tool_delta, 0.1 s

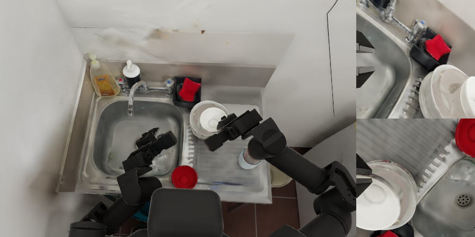R 175 1038 399, -20 94 28, -54 -34 77, 6. L -70 1071 391, 25 65 72, 57 50 -65, 20. Camera 1332, 1 92 39, 100 -1 0

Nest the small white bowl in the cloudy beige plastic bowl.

R495513498499499501494 L500500500500500500501
